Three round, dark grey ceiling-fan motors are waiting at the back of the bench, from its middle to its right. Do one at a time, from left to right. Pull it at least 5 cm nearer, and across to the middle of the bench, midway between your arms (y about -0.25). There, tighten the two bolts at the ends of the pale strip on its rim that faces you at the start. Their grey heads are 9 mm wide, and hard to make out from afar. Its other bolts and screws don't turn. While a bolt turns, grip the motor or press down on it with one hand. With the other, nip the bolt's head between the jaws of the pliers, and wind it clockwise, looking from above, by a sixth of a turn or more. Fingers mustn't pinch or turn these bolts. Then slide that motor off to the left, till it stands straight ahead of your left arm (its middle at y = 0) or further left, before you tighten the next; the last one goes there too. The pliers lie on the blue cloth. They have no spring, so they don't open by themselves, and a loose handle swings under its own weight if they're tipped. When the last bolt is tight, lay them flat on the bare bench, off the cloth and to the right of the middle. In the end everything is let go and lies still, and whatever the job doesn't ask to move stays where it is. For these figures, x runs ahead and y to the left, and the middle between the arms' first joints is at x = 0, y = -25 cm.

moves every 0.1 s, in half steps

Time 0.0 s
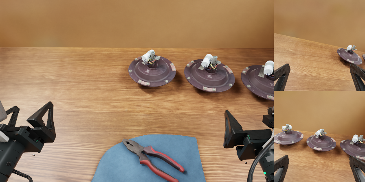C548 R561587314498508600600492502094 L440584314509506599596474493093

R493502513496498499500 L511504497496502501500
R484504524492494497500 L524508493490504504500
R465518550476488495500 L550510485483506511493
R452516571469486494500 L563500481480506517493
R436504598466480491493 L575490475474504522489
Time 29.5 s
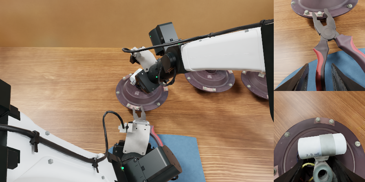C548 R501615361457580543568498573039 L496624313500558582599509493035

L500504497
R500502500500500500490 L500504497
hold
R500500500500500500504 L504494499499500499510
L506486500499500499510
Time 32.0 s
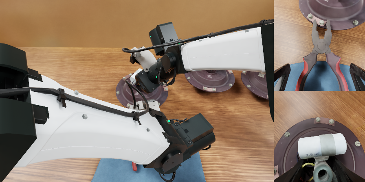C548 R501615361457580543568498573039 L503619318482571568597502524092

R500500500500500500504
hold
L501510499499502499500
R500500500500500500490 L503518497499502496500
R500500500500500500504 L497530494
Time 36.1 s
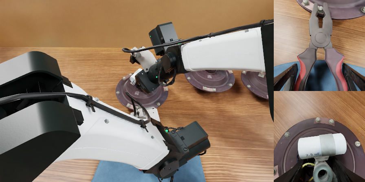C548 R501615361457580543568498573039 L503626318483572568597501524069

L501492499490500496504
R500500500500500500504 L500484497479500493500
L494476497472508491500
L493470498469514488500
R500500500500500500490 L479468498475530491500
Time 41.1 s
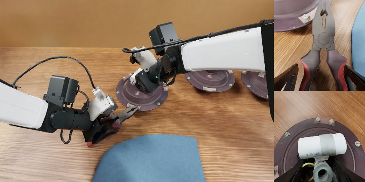C548 R501615362457580543568497573039 L479627329565569532546498411067

R500500500500500500490 L499498504
L500498503
R500500500500500500504
hold
hold
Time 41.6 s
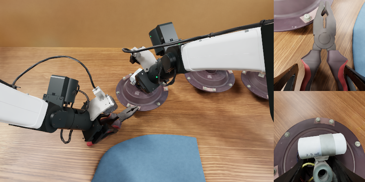C548 R501615362457580543568497573039 L479627330564570533547499412067

R500500500500500500490 L501498501500500500472
R500500500500500500504 L501498501500500500472
L500498503500500500485
L500498503500500500485
R500500500500500500490 L500498503501500499485
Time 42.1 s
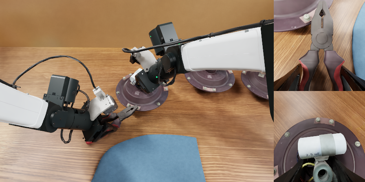C548 R501615362457580543568497573039 L479627329564570533547499412056

hold
R500500500500500500504
hold
hold
hold
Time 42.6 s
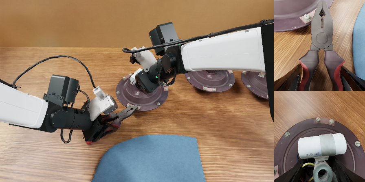C548 R501615362457580543568497573039 L479627330564570533547499412056

R500500500500500500490
hold
R500500500500500500504 L503500497
L503500497
L504492496
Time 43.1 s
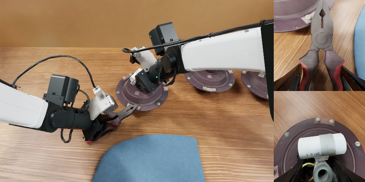C548 R501615362457580543568497573039 L478627330563570534547500412056

L503484494497502500490
R500500500500500500490 L504468487496498501490
L505452485496492501490
R500500500500500500504 L515440472496474504490
L522442457491456505490
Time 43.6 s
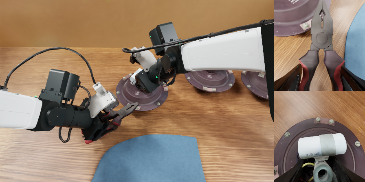C548 R501615362457580543568497573039 L481619327560572535551499414056

L530464430483428508490
R500500500500500500490 L529494414472404511490
L528510420467384512490
R500500500500500500504 L522508440471366514490
L522494471483360514490
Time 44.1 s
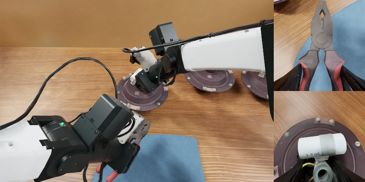C548 R501615362457580543568497573039 L494618303530587538584495445056

L538474502498358510490
L536484518508374506490
L531504520513394502490
L511526523517424500490
R500500500500500500490 L498538521516448502490
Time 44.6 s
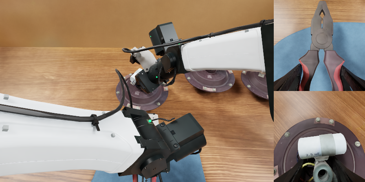C548 R501615362457580543568497573039 L503621301498591541600500503056

R500500500500500500504 L487532518515470505490
L487524518514482506490
L486510517514490509490
R500500500500500500490 L480508514511494512490
L479506512511496512490
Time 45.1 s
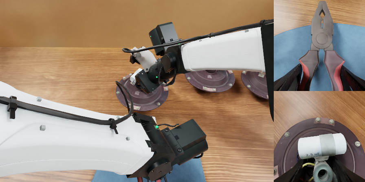C548 R501615362457580543568497573039 L504624302497590542599497513056

R500500500500500500504 L480504511511498512490
L477504511512498513490
L476504509511498514490
L477506508510498513490
L480506505507498510490
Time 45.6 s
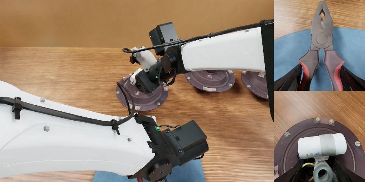C548 R501615362457580543568497573039 L503624303495589546599499513056

L483506503504498507490
R500500500500500500490 L489504500
R500500500500500500504 L494502500
hold
hold
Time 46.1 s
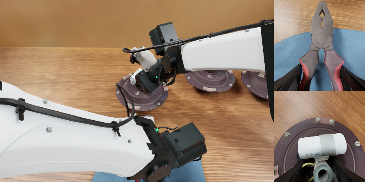C548 R501615362457580543568497573039 L502624304492588548599501514056

R500500500500500500490
hold
R500500500500500500504 L500506497
L500512497
L499522496
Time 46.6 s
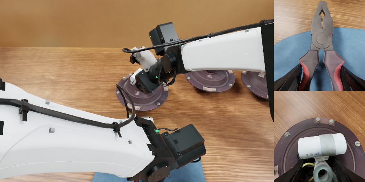C548 R501615362457580543568497573039 L501626303491588547599502514056

L501530499
R500500500500500500490 L503526497
L503522497
R500500500500500500504 L504512499
L507506502
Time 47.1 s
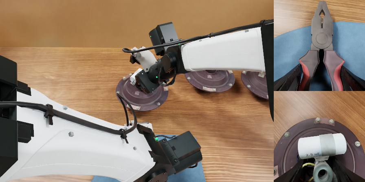C548 R501615362457580543568497573039 L500630303491588547599503514056

L506502503499500496505
L506502503
L504502501
R500500500500500500490 L506502500
L504502499
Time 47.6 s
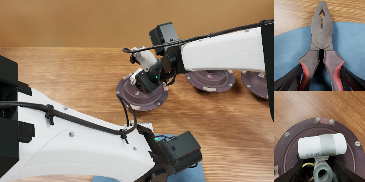C548 R501615362457580543568497573039 L501630303492588547599502514056

R500500500500500500504 L504502499499500499517
L503500500499500499517
L501502499499500499511
R500500500500500500490
hold
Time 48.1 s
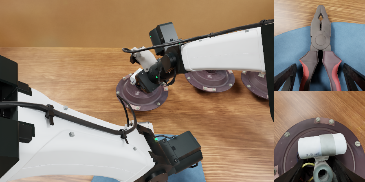C548 R501615362457580543568497573039 L501630303492588547599501514072

R500500500500500500504
L501494499497500500514
L501486499497500500514
R500500500500500500490 L504466501499502501507
L513444504
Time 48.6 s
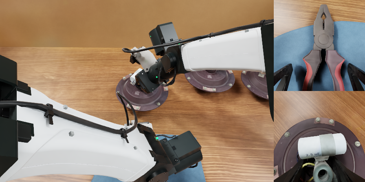C548 R501615362457580543568497573039 L500630302489588546599505514085

R500500500500500500504 L517432506502500493500
L525424512504500487500
L520442506509504489500
L510464499511506492500
R500500500500500500490 L493484487523512498486
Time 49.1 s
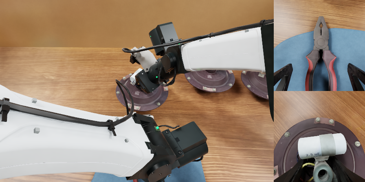C548 R501615362457580543568498573039 L501622302493587548599501513082

L478496477532518502486
R500500500500500500504 L469498477534518506460
L471492487532514508464
L482484498524508505481
L489482505517504503500
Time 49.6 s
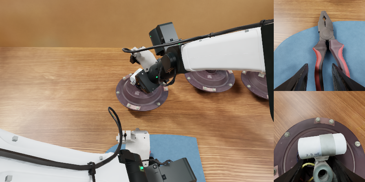C548 R501615362457580543568498573039 L497624297496579561600502503037

R500500500500500500490 L494480508511502500500
L497482506508502500500
R500500500500500500504 L499484504507502499500
L499486504506502500500
L500488503
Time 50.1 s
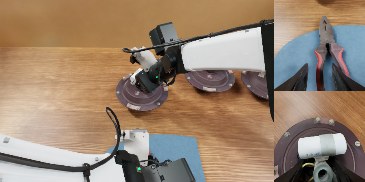C548 R501615362457580543568498573039 L497623298497577564600502503037

L499494501
R500500500500500500490
hold
R500500500500500500504
hold
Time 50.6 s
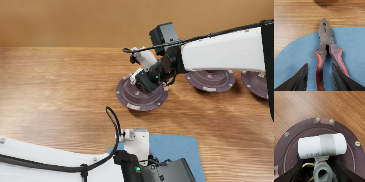C548 R501615362457580543568498573039 L497622298497576565600502502037

R500500500500500500490 L496512496500502500500
L492520491
R500500500500500500504 L493530493
L496534496
R500500500500500500490 L499536499
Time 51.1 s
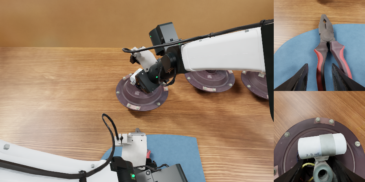C548 R501615362457580543568498573039 L497625298500575566600499501037

L494542500
R500500500500500500504 L496534501
L499522501
R500500500500500500490 L499516501
L500514503
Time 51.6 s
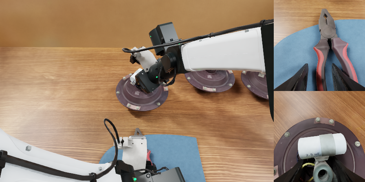C548 R501615362457580543568498573039 L497628298499576565600500501037

R500500500500500500504 L500514503
L500512503
R500500500500500500490 L500512503
L500512503
R500500500500500500504 L501508501
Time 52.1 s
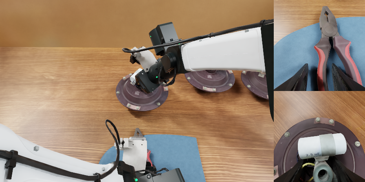C548 R501615362457580543568498573039 L496630297498576565600502501037

L504504501
R500500500500500500490 L504500501
L506498503
R500500500500500500504 L506498503
L506498503
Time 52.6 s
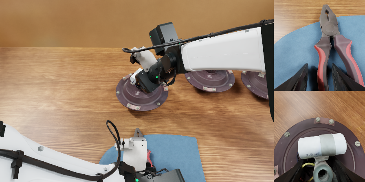C548 R501615362457580543568498573039 L496630297498576565600503501037

R500500500500500500490 L504498501
hold
R500500500500500500504
hold
hold
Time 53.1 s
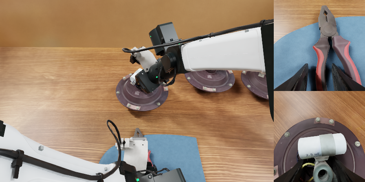C548 R501615362457580543568498573039 L497630298498576565600502501037

R500500500500500500490 L500500500501500499463
L500500500501500499463
R500500500500500500504 L499500499500500500486
L497500500500500500485
L499500499500500500485
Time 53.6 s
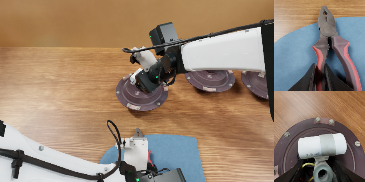C548 R501615362457580543568498573039 L497630298498576565600502501015

R500500500500500500490 L499490499515500507490
L500478497531500515490
R500500500500500500504 L499474499534500518490
L497474500532500516490
R500500500500500500490 L491478505522510515490
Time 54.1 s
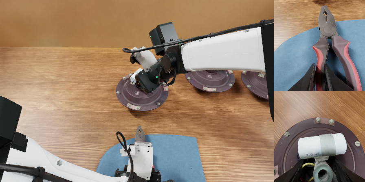C548 R501615362457580543568498573039 L498628297494567574600509499016

L484482510514520514490
R500500500500500500504 L474484511507530521490
L466486508502538528490
R500500500500500500490 L466486511499538528490
L469488511499536528490
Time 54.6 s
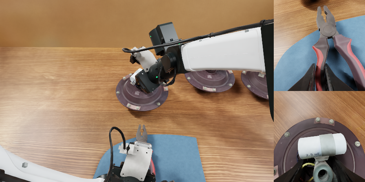C548 R501615362457580543568498573039 L495627298504566575597516481016

R500500500500500500504 L472492508498532527490
L476494507498528524490
R500500500500500500490 L479496504498522518490
L480498502498516516490
R500500500500500500504 L482500501500510511490
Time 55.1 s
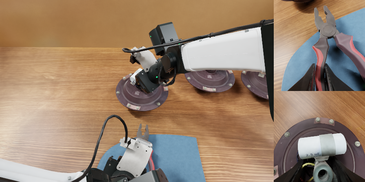C548 R501615362457580543568498573039 L494625299508568573592523468016

L483500500501506510490
R500500500500500500490 L482502498501504507490
L482502498501504507490
R500500500500500500504 L484502498500502506490
L489504500
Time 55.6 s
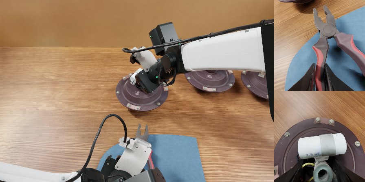C548 R501615362457580543568498573039 L493625299509568573591525466016

L492504500
R500500500500500500490 L492504500
L492504500
R500500500500500500504 L494504500
L494502500
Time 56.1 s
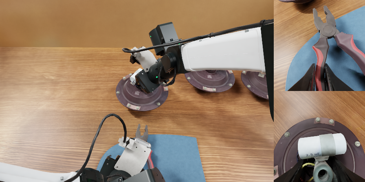C548 R501615362457580543568498573039 L492625299509568573591525466016

L494502500
R500500500500500500490 L496502501
hold
R500500500500500500504 L497502500
hold
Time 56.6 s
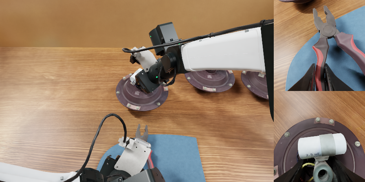C548 R501615362457580543568498573039 L492625299509568573591525466016

R500500500500500500490 L500494503498504474490
L503486506497508448490
R500500500500500500504 L507470507494510445490
L528448506494512448490
R500500500500500500490 L551442507497510456490
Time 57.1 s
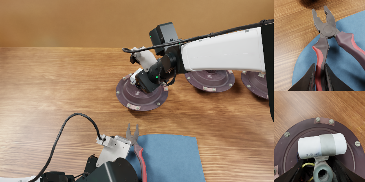C548 R501615362457580543568498573039 L486625300522568570593508464016

L557446504501508466490
R500500500500500500504 L548454501502506476490
L547448502505504479490
R500500500500500500490 L547438505507502479490
L548430509507500479490
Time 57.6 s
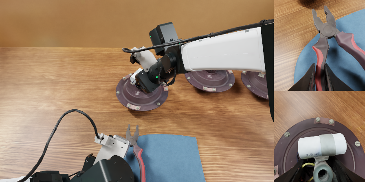C548 R501615362457580543568498573039 L485625299522570568592509462015

R500500500500500500504 L545424521510496479490
L545416532513494476490
R500500500500500500490 L535418545513490476490
L523424553509488478490
R500500500500500500504 L517438555512488478490
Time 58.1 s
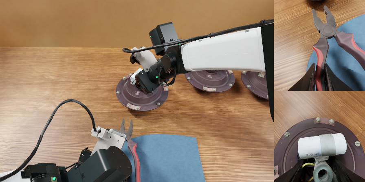C548 R501615362457580543568498573039 L481622302515570569593514466015

L523450553516490476490
L533464543517496475490
R500500500500500500490 L526486530516498482490
L519500517513498488490
R500500500500500500504 L520500512512498489490
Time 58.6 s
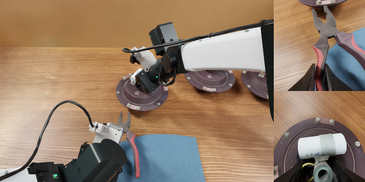C548 R501615362457580543568498573039 L480623308515565575594514469015

L524484513510498485490
R500500500500500500490 L529474513509498483490
L532470513509498480490
R500500500500500500504 L534468515509498480490
L532468513509498480490
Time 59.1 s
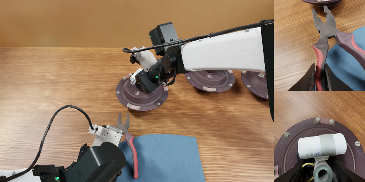C548 R501615362457580543568498573039 L480624308514564576594515470015

L534468512506500480490
R500500500500500500490 L530472510506498483490
L525476509505498485490
R500500500500500500504 L524476510505500485490
L520480509503500489490
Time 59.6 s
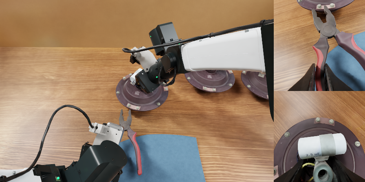C548 R501615362457580543568498573039 L482622309517561577595510471015

R500500500500500500490 L513486504502500493490
L508492503
R500500500500500500504 L504496499
hold
R500500500500500500490
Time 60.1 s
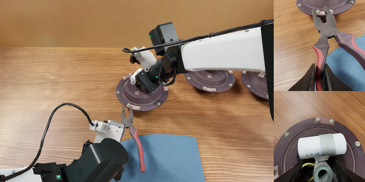C548 R501615362457580543568498573039 L483620310518560578596508472015

hold
R500500500500500500504
hold
R500500500500500500490 L501504504
L501506510500502503490
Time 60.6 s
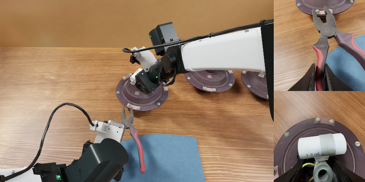C548 R501615362457580543568498573039 L484620310519560578595507471015

R500500500500500500504 L501510521500504503490
L498518530500506506490
L495522527498506510490
R500500500500500500490 L495524518497508511490
L497518511497506508490
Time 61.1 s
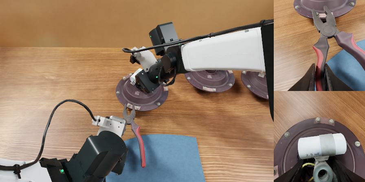C548 R501615362457580543568498573039 L484622314521559578595507469015

R500500500500500500504 L497512508498504507490
L496510504497502506490
L496510504
R500500500500500500490 L496510504
L493510504
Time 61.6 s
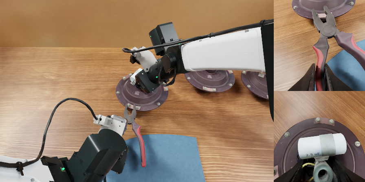C548 R501615362457580543568498573039 L484622314521560577594508468015

R500500500500500500504 L494508503
L496506501
hold
R500500500500500500490
R500500500500500500504
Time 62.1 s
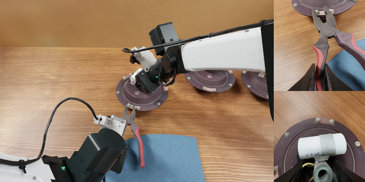C548 R501615362457580543568498573039 L484623314520561577594509468015

hold
hold
R500500500500500500490 L501500501
L501502501
R500500500500500500504 L503504506501496499490
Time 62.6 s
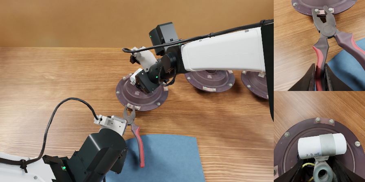C548 R501615362457580543568498573039 L484623314520561577594509468015

L503506509
L503506509501494499490
R500500500500500500490 L498504507501494499490
R500500500500500500504 L497500506501494499490
L497498506501494499490
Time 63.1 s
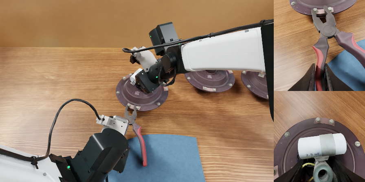C548 R501615362457580543568498573039 L485625315520561577594509468016

R500500500500500500490 L496498504501494499490
L497498503
R500500500500500500504 L497498503
L496498501
hold
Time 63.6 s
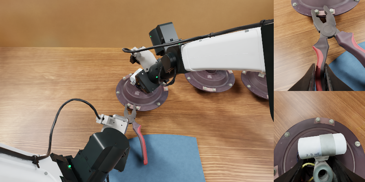C548 R501615362457580543568498573039 L485624316519560577595509470016

R500500500500500500490
hold
R500500500500500500504
hold
hold
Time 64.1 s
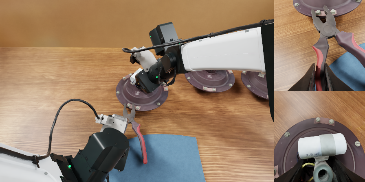C548 R501615362457580543568498573039 L484624316518560578595509471016

R500500500500500500490 L500502497500502500521
L500502497500502500521
R500500500500500500504 L500502497500502500517
L499506496
L499506496
